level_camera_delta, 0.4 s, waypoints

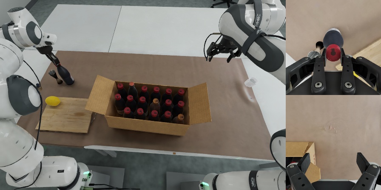R 383 539 532, 1 100 0, 99 -1 -11, 88. L -567 676 651, 0 100 -2, 76 -2 -65, 31. Camera 871, -1 85 52, 100 1 0

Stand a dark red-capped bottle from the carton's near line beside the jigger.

L500498499502500500469
